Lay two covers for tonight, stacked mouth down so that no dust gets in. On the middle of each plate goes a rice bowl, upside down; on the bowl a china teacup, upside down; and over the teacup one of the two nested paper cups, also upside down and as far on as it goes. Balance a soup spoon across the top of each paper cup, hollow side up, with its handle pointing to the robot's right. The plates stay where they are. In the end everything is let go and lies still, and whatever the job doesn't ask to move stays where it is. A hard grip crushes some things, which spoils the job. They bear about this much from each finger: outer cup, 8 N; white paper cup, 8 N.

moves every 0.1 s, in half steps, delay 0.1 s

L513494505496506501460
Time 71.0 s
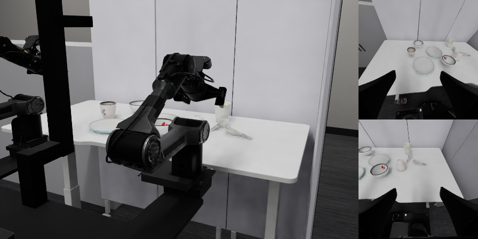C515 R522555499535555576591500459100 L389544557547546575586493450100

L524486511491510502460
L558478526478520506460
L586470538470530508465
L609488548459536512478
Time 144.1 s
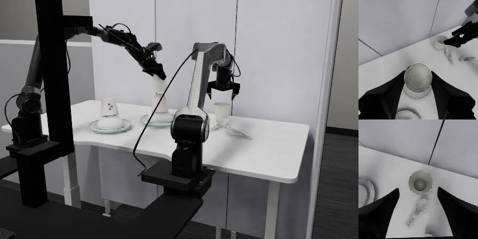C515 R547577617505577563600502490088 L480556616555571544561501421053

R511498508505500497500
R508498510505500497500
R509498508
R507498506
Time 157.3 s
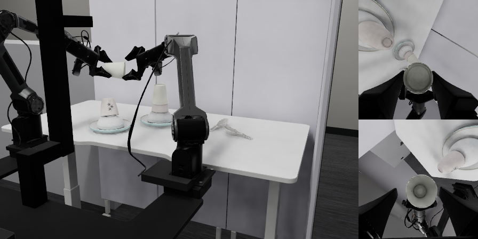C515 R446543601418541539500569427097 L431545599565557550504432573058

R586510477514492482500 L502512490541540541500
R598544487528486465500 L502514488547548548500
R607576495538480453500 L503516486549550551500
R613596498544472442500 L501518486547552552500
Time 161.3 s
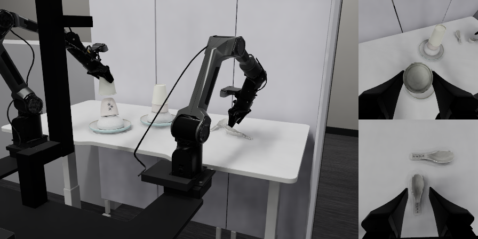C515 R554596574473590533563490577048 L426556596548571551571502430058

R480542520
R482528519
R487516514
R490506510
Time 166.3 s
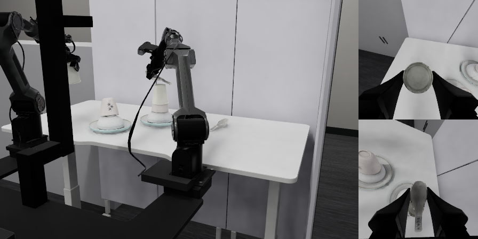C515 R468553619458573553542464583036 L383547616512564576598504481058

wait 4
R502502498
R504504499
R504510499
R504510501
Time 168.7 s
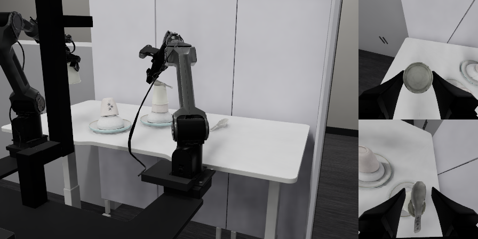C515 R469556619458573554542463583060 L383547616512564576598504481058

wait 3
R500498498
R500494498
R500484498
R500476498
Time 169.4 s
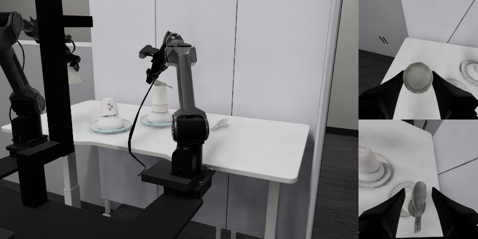C515 R469556619458573554542463583061 L383547616512564576598504481058

R506462489
R512462482
R503466474493506503500
R491460472493512507500
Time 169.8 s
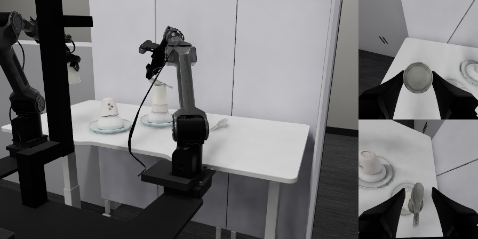C515 R469551618457573554542463583061 L383547616512564576598504481058

R444474472487518516500
R399496473480522520500
R362520468474524525500
R346530467474526527500
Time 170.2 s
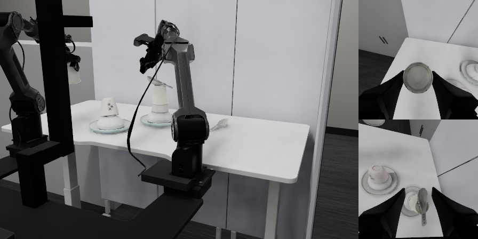C515 R461545614456572554553472580061 L383547616512564576598504481058

R354544454470528527500
R362552446467530524500
R383568431462530517523
R398576420459528512523
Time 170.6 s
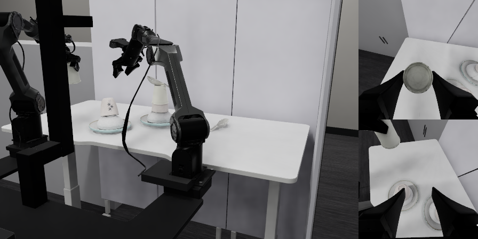C515 R435551605453574548566494575066 L383547616512564576598504481058

R441594431463530501512
R476596448471532492500
R509578477484530487500
R527558499495526487500
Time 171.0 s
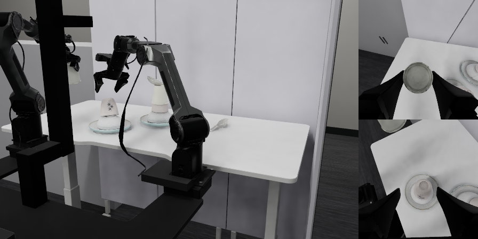C515 R425567593460583538577508563083 L383547616512564576598504481058

R523528509500516492500
R513508509501508496500
R505498505
R503498505
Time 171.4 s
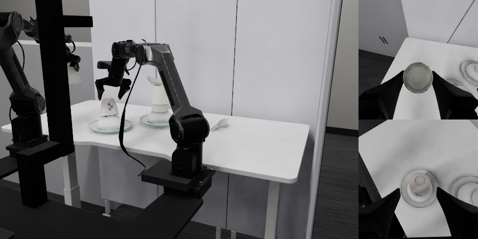C515 R428573593466586539582506557083 L383547616512564576598504481058

R503498505
R503498505
R504498503
hold
hold
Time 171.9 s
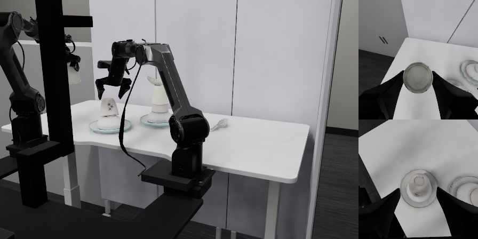C515 R428572593467585540583506556083 L383547616512564576598504481058

hold
hold
R497508504502500498500
R494514507504500499500
R489528514508500500500
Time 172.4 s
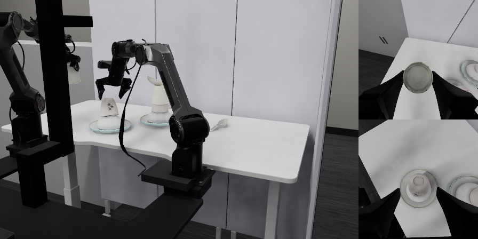C515 R428572594468585541583505556083 L383547616512564576598504481058

R483544521510498502500
R482552521506498501500
R480554518
R484540511
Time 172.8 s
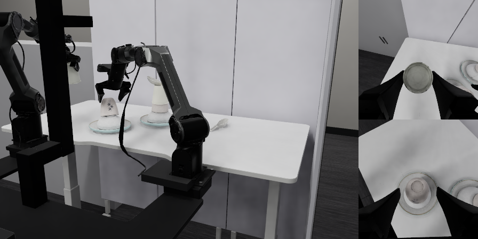C515 R427577597467583544583503556083 L383547616512564576598504481058

R486522509
R489508506
R491502504
R491502502
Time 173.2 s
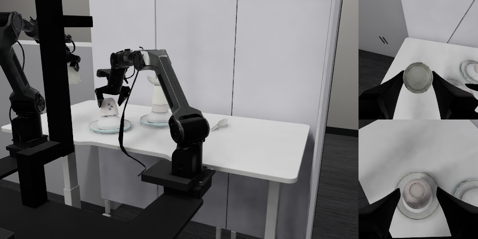C515 R426581598468584544583503556083 L383547616512564576598504481058

R492502500
R492504500
R494504501
R496504499502498500462
R498502500502500500462
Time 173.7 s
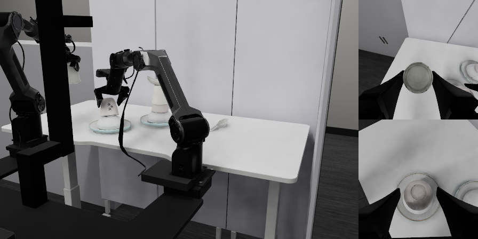C515 R425581599467583544583503556077 L383547616512564576598504481058

R500502498500500498476
R502502498500500498482
R502502498500500498482
R502502498500500500482
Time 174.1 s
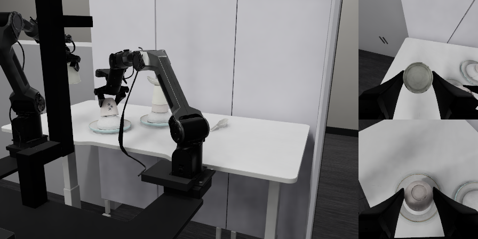C515 R424581599467583545582502557064 L383547616512564576598504481058

R503492496
R505482497
R507468495507502504490
R507454493515504507490
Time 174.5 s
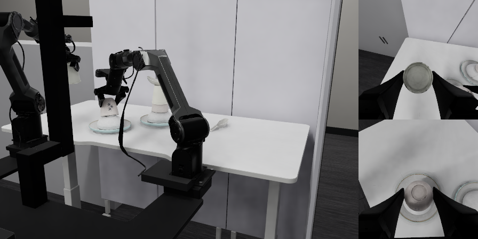C515 R425581598467583545582502557064 L383547616512564576598504481058

R509450487526504513490
R507450485537504520490
R503456484536502522490
R500458488533502521490
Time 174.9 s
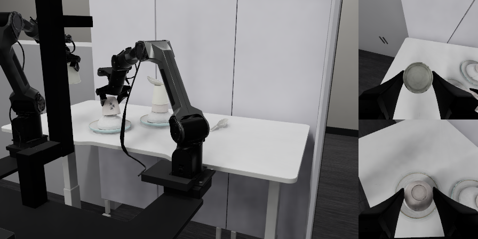C515 R428578595464576554583500555064 L383547616512564576598504481058

R496460497522502515490
R493462503514502511490
R493464507509500508490
R494468507507500506490
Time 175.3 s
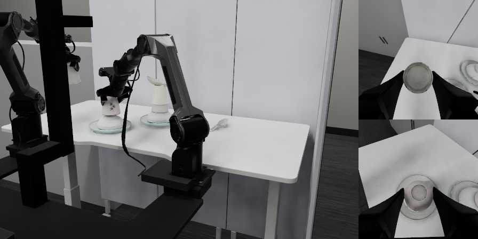C515 R428577593461569561584499555064 L383547616512564576598504481058

R495470505507500506490
R495470505507500506490
R495474505505500505490
R497484504
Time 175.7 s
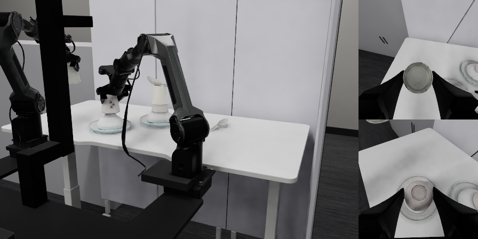C515 R428574593460567562584499555064 L383547616512564576598504481058

R497492504
R497494504
R499494504
R500496502
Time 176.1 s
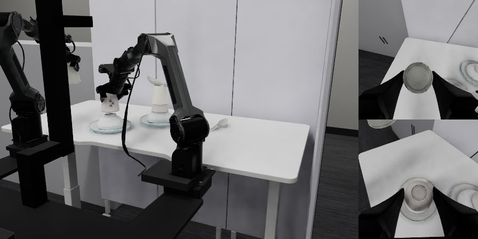C515 R427573594460567563584499555064 L383547616512564576598504481058

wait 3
R500506500
R500512500
R500522502
R500536502
R502544500
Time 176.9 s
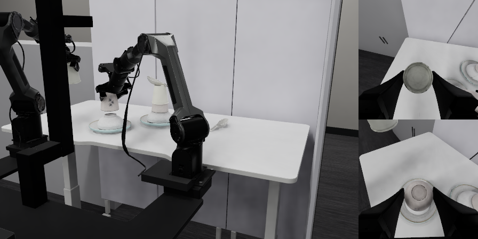C515 R427573594459565564584500555064 L383547616512564576598504481058

R505552497
R505546497
R505536497
R505526497
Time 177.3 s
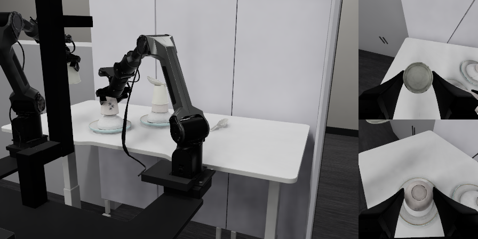C515 R427577594458565564583500555064 L383547616512564576598504481058

R505522497
R505522497
R505522497
R505522497
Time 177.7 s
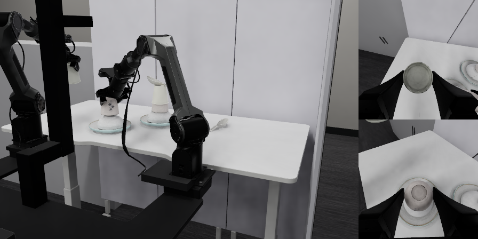C515 R427577594458565564583500555064 L383547616512564576598504481058

R505520497
R502514498496502499524
R500506498498500500524
R500500500500500500518
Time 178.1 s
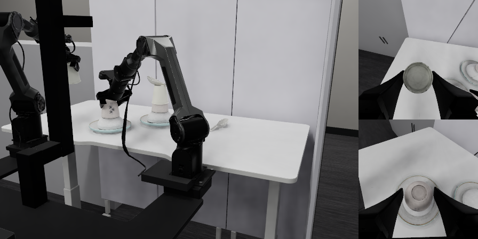C515 R427580594459566563584500555078 L383547616512564576598504481058

hold
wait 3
R506498493
R509492486
R520476469
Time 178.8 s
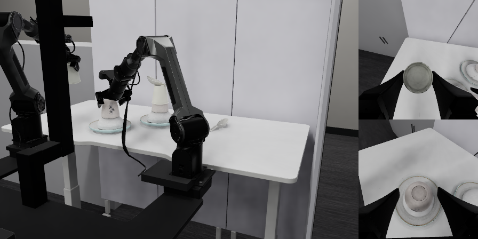C515 R427579594459566563584500555087 L383547616512564576598504481058

R529460457
R532454453
R532454453
R523472466
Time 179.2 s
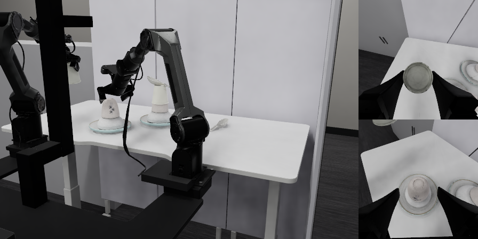C515 R431572588458565564584500555087 L383547616512564576598504481058

R517488479
R518482504498504502500
R525470519501510504500
R541434547508518510460
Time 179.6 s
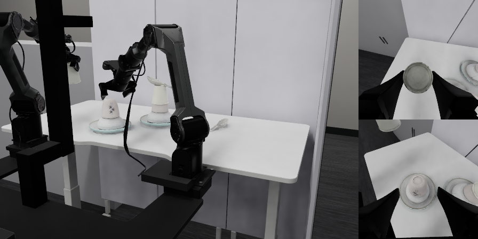C515 R434569586459565564584500554087 L383547616512564576598504481058

R554402568516524513460
R574386580517528516474 L513500498500504500500
R585386583517532516494 L526500495500508500500
R601404584513536515500 L560506486498520500500
